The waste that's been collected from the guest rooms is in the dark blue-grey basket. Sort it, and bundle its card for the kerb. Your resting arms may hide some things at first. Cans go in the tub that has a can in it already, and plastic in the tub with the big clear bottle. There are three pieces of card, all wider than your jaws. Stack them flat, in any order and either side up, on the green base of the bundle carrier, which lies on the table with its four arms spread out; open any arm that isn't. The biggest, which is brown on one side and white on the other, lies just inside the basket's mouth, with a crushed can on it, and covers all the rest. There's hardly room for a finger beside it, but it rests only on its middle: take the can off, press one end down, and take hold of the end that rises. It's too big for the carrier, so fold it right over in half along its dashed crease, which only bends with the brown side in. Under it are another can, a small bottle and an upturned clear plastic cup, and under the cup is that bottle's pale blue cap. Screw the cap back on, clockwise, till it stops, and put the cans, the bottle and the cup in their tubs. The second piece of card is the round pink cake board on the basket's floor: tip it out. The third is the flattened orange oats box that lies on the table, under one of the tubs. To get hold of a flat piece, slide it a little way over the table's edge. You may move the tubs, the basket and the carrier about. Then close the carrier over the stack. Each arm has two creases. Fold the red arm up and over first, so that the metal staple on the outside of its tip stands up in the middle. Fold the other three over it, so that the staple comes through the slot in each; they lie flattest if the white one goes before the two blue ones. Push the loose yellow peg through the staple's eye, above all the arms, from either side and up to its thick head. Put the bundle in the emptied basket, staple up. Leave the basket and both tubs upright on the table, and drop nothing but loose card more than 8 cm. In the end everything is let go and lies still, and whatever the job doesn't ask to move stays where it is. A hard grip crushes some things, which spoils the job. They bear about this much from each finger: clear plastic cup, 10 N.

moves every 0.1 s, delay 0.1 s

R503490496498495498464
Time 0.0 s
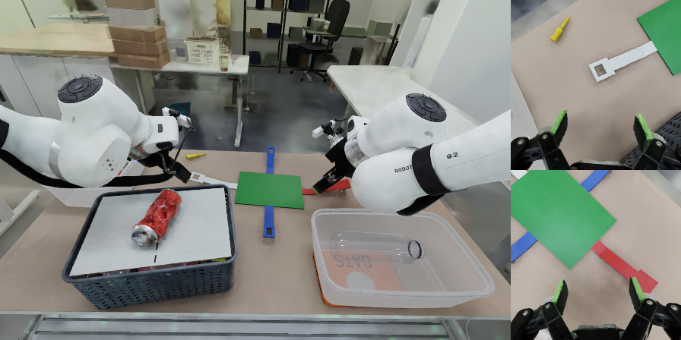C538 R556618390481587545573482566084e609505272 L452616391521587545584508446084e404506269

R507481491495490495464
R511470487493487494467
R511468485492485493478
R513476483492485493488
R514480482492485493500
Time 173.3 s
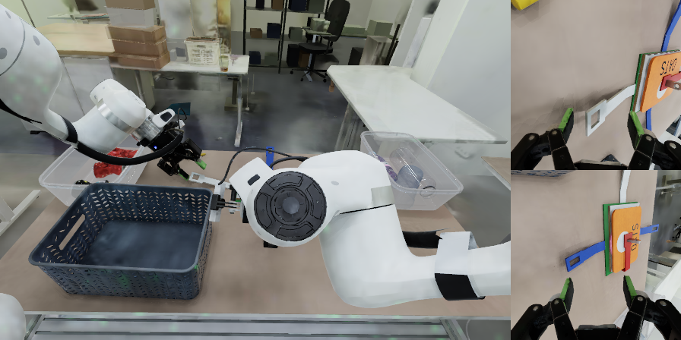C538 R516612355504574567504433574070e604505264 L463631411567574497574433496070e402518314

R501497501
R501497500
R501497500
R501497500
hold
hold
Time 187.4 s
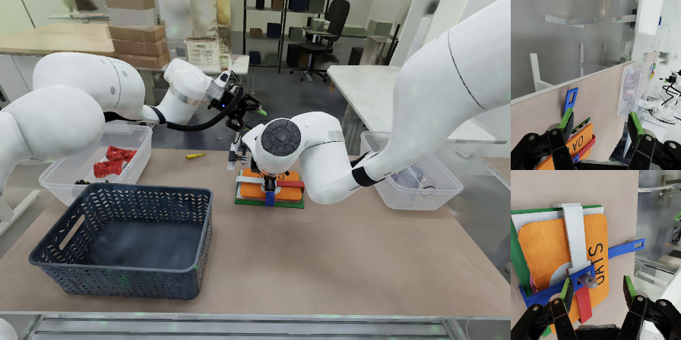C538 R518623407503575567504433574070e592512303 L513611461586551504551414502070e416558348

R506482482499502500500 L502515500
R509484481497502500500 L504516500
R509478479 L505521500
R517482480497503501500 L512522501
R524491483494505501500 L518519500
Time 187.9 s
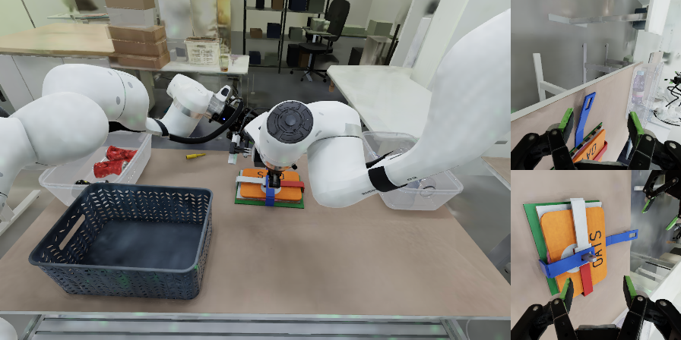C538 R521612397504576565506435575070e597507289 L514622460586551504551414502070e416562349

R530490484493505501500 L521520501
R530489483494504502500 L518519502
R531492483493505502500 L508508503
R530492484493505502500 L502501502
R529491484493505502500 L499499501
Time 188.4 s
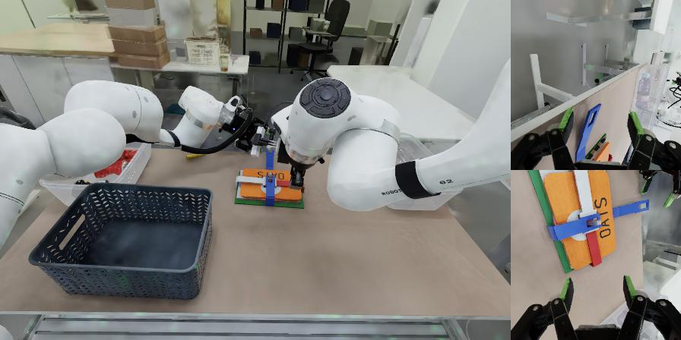C538 R536608390508583556516444581070e603505275 L522629460586550504550413502070e421568350

R529491483493505502500
R530492483493504502500
R529491484493504502500
R530492483493505502500
R529491483493505502500
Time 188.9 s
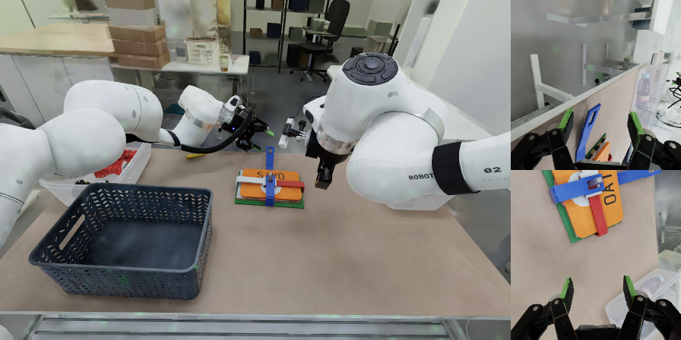C538 R552603382510589545526455585070e611506263 L521629460586550504550414502070e421568350

R529491483493505502500
R529492483493505502500
R529492484493504502500
R528492484493504502500
R528491483493505502500
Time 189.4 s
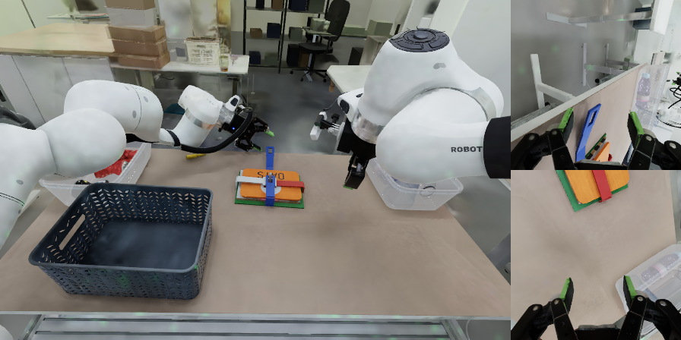C538 R568599375511594532536466587070e619508253 L521629460586550504550414502070e421568350

R528491483493505502500
R526492485494504502500
R522494488495503502500
R517496490496502502500
R509498493
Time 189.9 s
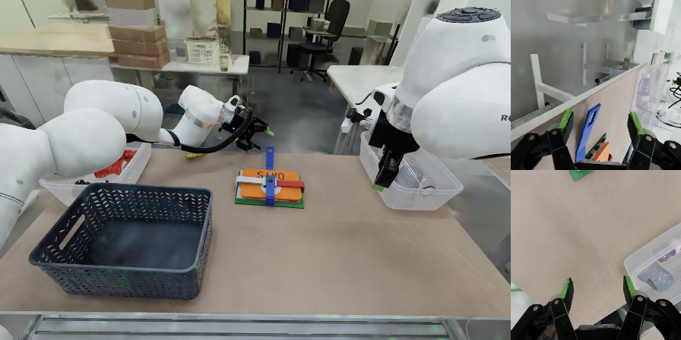C538 R581595368510597521544476587070e624511246 L521629460586550504550414502070e421568350

R507497494498501501500
R507498494498502501500
R509497494498502501500
R508497495
R506498495498500501500
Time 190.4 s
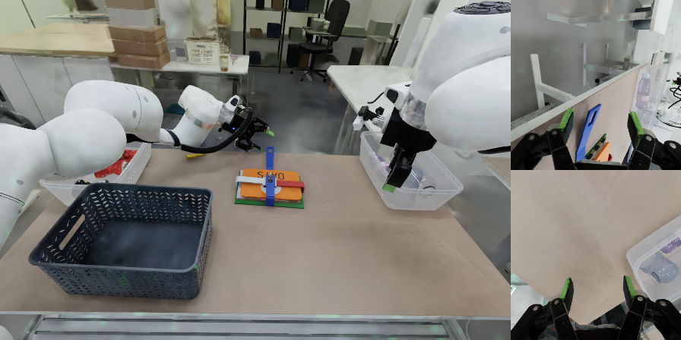C538 R586594366510598518547479586070e625512244 L521629460586550504550414502070e421568350

R506498495498501501500
R506498495
R505497495499501501500
R503499496
R501500498
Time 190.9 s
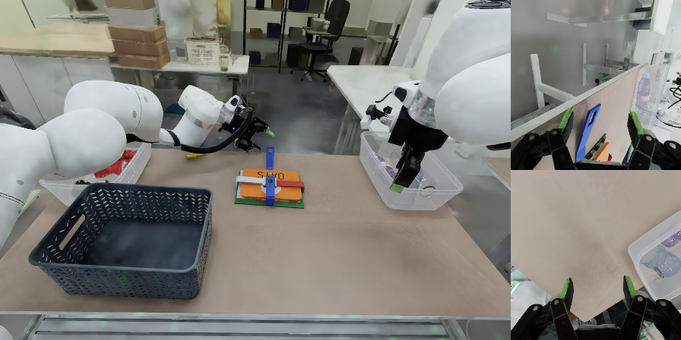C538 R589593364510598516549482585070e625513242 L522629460586550504550414502070e421568350

hold
hold
hold
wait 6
L509502501
L519505501
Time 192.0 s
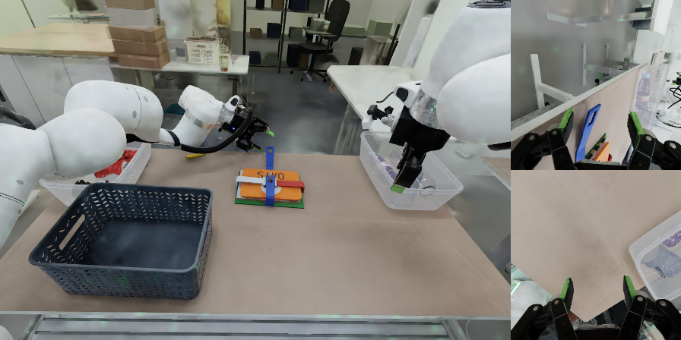C538 R589593364509598515549482586070e625513242 L522629460586550504550413502070e422569350

L525504501
L522501500
L509485498
L501473494
L496467489
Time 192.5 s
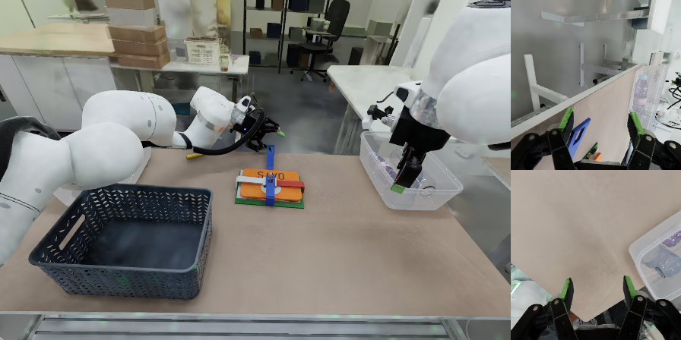C538 R589593364509598515549482586070e625513242 L531627459587550504550413502070e428572349

L497469484
L497476481
L498476478
L497478475
L496480473
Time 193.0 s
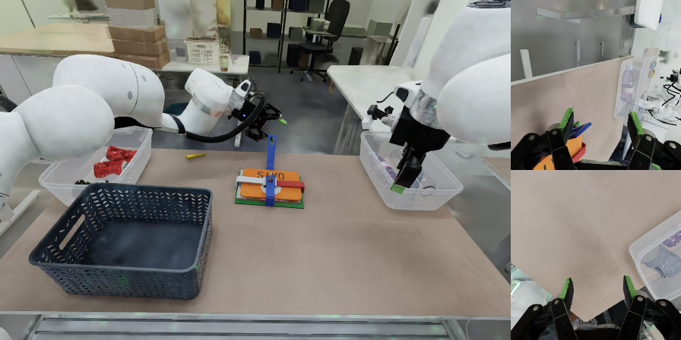C538 R589593364509598515549482586070e625513242 L531611451586550504550413502070e422554345

L496484470
L496486469
L496491467
L496495466
L495505467
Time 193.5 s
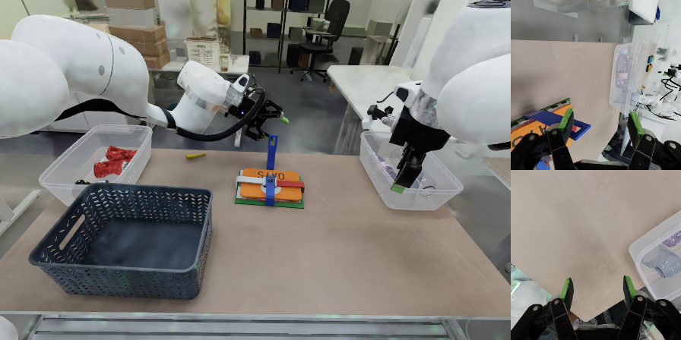C538 R589593364509598515549482586070e625513242 L529604436587550503550413502070e416538336

L495512468
L496519471
L497519474
L498511483
L497511487
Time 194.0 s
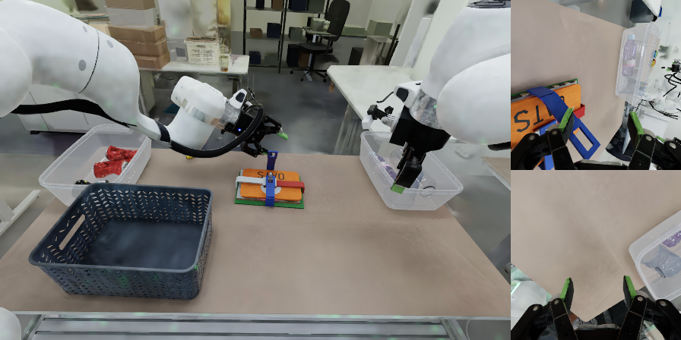C538 R589593364509598515549482586070e625513242 L528610422587550504550413502070e413531331

L497512489
L497516487
L499512490
L499506495
L499506497
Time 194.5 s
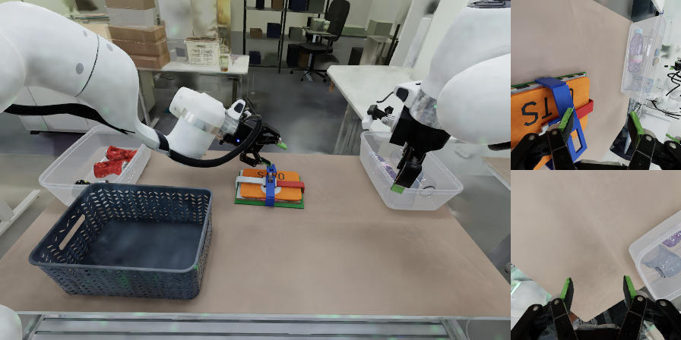C538 R589593364509598515549482586070e625513242 L528616417586550504550413502070e412531330

L499507497
L499510496
L499509497
L499508497
L499507497
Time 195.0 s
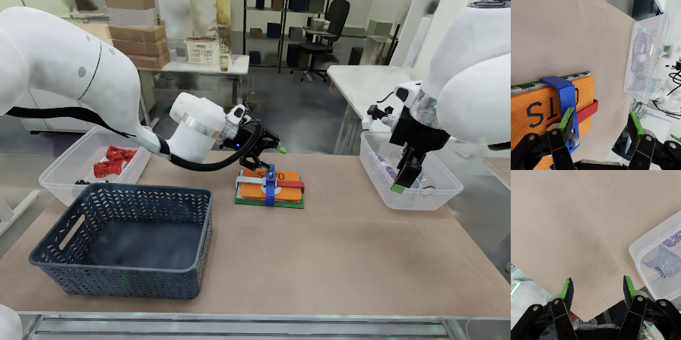C538 R589593364509598515549482586070e625513242 L528619416586550504550413502070e411531331

L499505498
L499503498
hold
hold
hold
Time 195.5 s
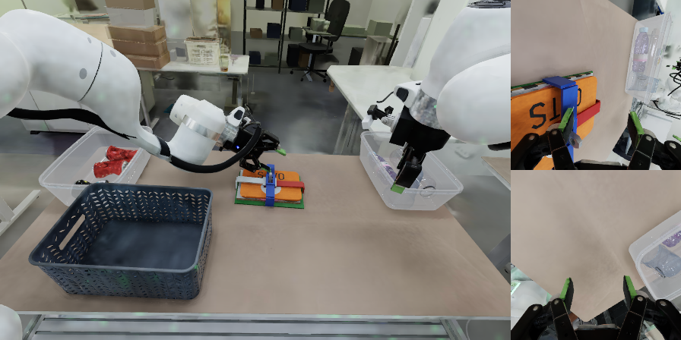C538 R589593364509598515549482586070e625513242 L527620416586550504550413502070e411532332

hold
hold
hold
hold
L490490500500499500468
L480479501499499500468
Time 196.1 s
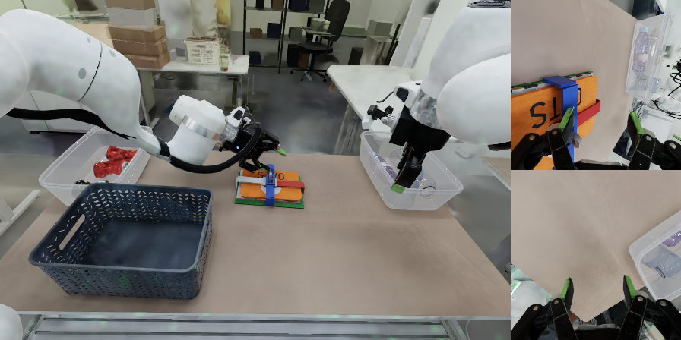C538 R589593364509598515549482586070e625513242 L527620416586550504550413502069e411531331

L472470503500501501471
L472471503501504502481
L471484506503506506491
L470491508504509508500
L470496511505511510500
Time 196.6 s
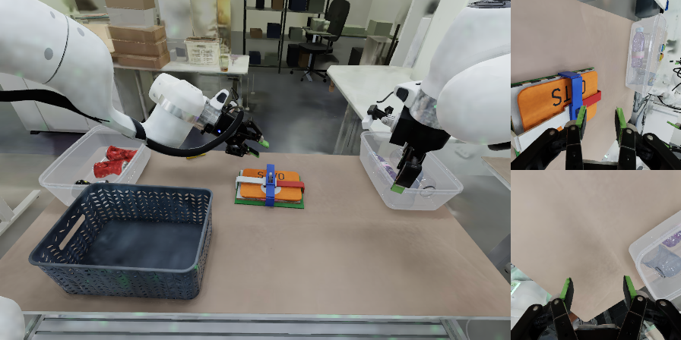C538 R589593364509598515549482586070e625513242 L512610418584555501555416496038e407525324

L470499513505512511500
L470503513506512512500
L472502513506513512500
L472502514506513512500
L471501515506512512500
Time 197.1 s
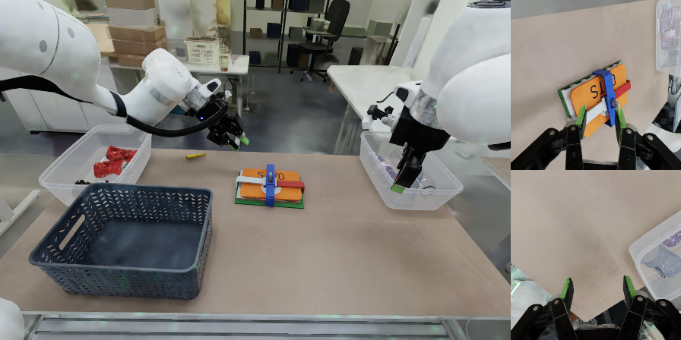C538 R589593364509598515549482586070e625513242 L496611424570571491567431472038e406526326

L470502515506512512500
L470502513506513512500
L470502514506513512500
L470502515506512512500
L471502514507512512500
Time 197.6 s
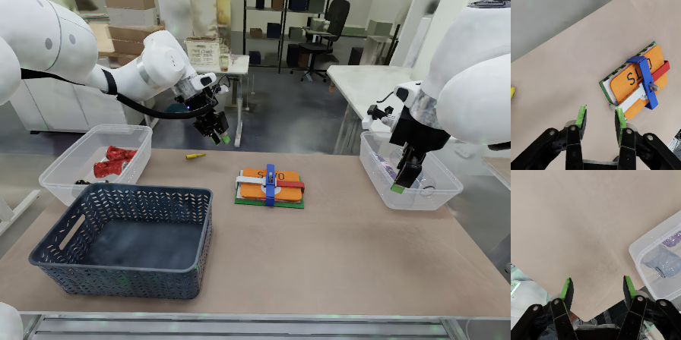C538 R589593364509598515549482586070e625513242 L480613431550585486570451448038e406530330

L470501514507512512500
L470502514507512513500
L470503515506512513500
L473507514506512512500
L474510514507512512500
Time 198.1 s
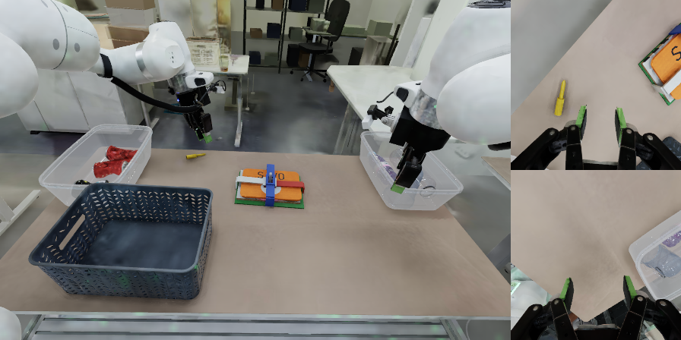C538 R589593364509598515549482586070e625513242 L464616438527596488563473427038e408532332

L477513512507510511500
L482512511506508509500
L486511509504507508500
L492504506502504505500
L495502505502503503500
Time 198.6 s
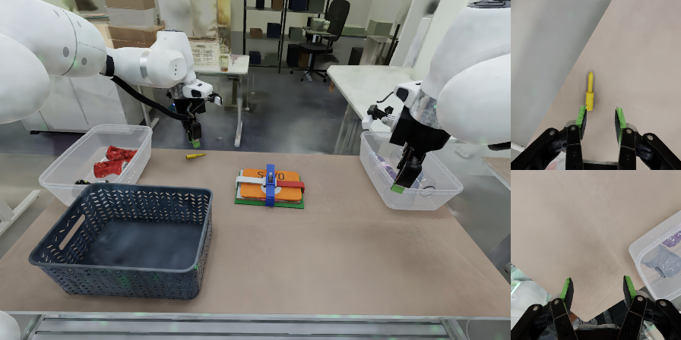C538 R589593364509598515549482586070e625513242 L454623443510599494552490415038e409534334

L492503505503503504500
L491505505503503504500
L494504504503503504500
L494501504502502503500
L494501504502502503500
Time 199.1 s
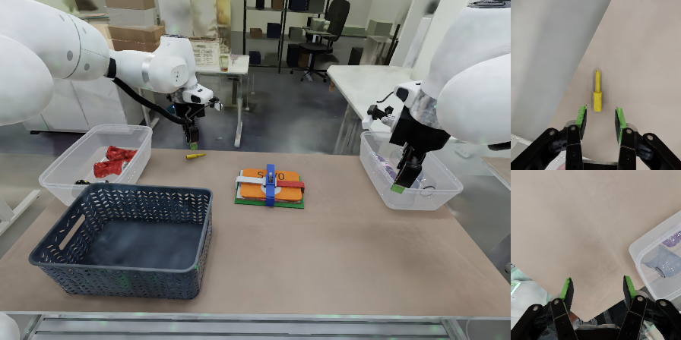C538 R589593364509598515549482586070e625513242 L451626444504600497547496412038e410535334

L494502504502502503500
L495502504502502503500
L497500503
L498498503
L499497502
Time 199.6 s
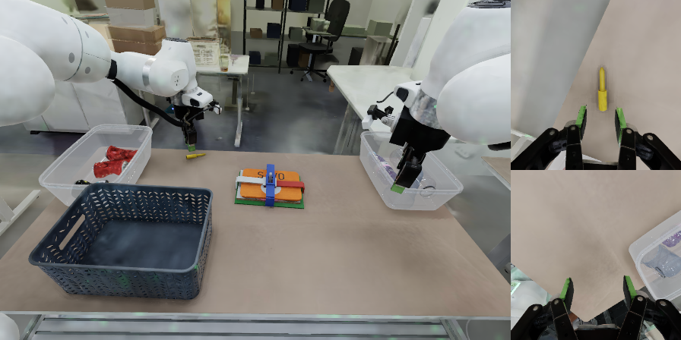C538 R589593364509598515549482586070e625513242 L449628445501600499544499410038e410535334

L499497502
L499497502
L499497502
L500498501
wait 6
L499508497500497500500
L499516495500494500500
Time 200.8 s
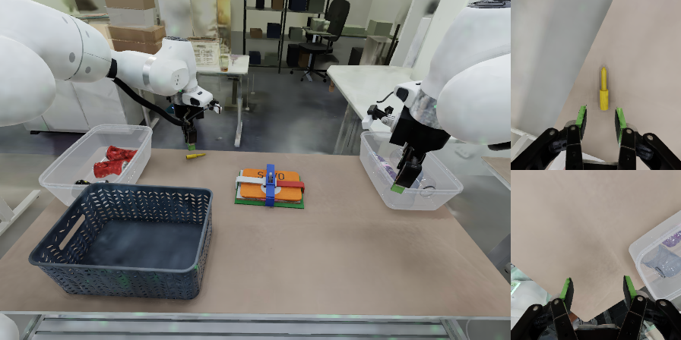C538 R589593364509598515549482586070e625513242 L449628446500600499545499411038e410535334

L500513497501496500500
L500510499
L500509500
L500513499
L501509501
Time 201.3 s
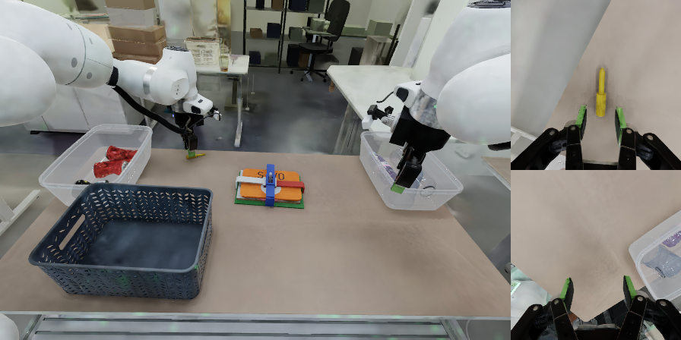C538 R589593364509598515549482586070e625513242 L449634444500600499549500413038e410535334

L500506501
L500506501
L500509501
L501509501
L501508501
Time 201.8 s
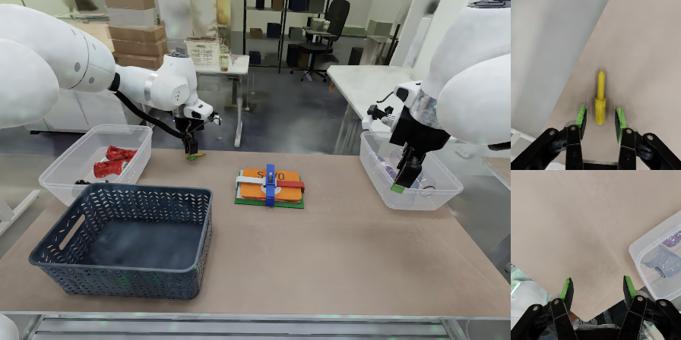C538 R589593364509598515549482586070e625513242 L449638444500600500549500413038e410536335

L501504501
L500502502
hold
hold
hold
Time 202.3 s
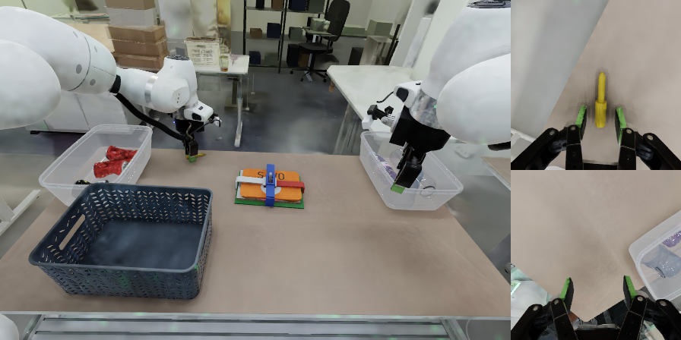C538 R589593364509598515549482586070e625513242 L449639444500600500549500413038e410536336

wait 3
L500500500500499500462
L500500500500499500462
L500500500500500500465
L500500500500500500475
L500500500500500500485
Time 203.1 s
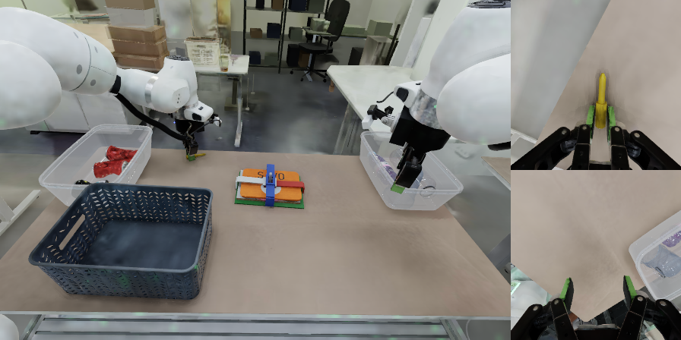C538 R589593364509598515549482586070e625513242 L449639444500600500549500413015e410536336

L500500500500500500486
L500500500500500500486
L500484500500500500486
L500468500
L502449496
L504443494
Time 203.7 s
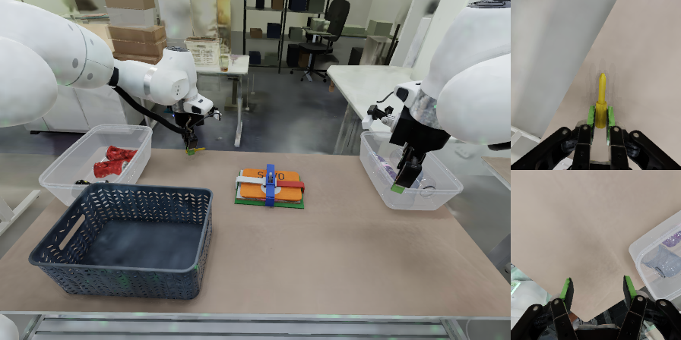C538 R589593364509598515549482586070e625513242 L449631445500600501550501413014e410534334

L513457489499504500490
L521471484499508500490
L529489479499509499490
L527495479499508499490
L526500479500508500490
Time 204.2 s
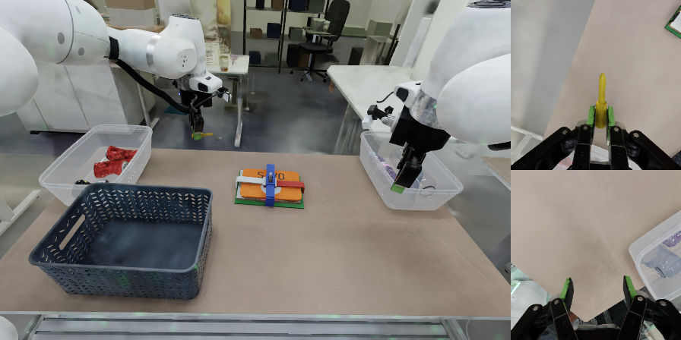C538 R589593364509598515549482586070e625513242 L459613438500600500540500408014e413528328

L527502480500509500490
L528502478500509500490
L526500480500509500490
L526500480501509500490
L526501479500509500490
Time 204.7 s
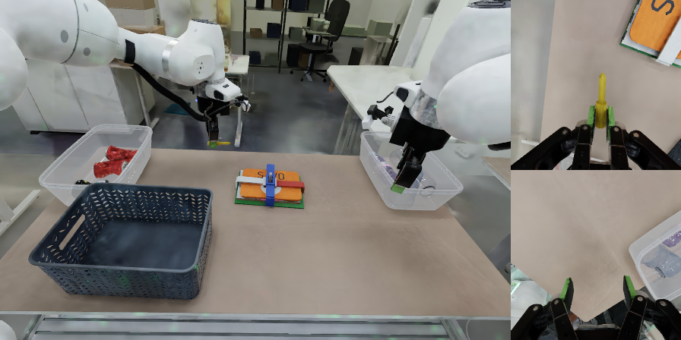C538 R589593364509598515549482586070e625513242 L474614428500600499524499403014e416525324

L526501479500509500490
L526501480500508500490
L527501480501508500490
L527501480500509500490
L526501480500509500490
